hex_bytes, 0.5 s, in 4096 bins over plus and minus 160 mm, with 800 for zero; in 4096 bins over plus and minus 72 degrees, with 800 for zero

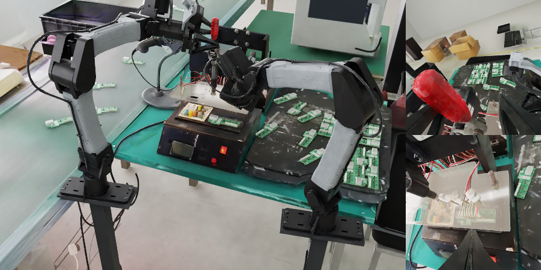R 98 685 1143, -8 67 73, 88 40 -26, 0. L 34 522 1216, 98 20 1, -6 34 -94, 58. Camera 883, 0 58 82, 100 0 0

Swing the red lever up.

8078017F5804804804FFF6FB9E47B18207F2B2567D
